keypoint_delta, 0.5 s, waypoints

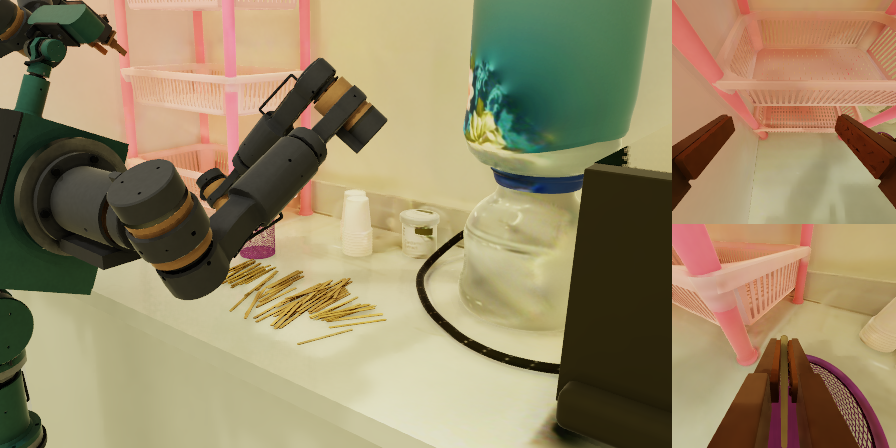R -186 387 1380, 17 40 90, 98 0 -18, 4. L -541 66 1570, 48 62 62, 79 0 -62, 72. Camera 507, 0 31 95, 100 0 0

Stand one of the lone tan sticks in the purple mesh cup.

R500505499471502504529502492
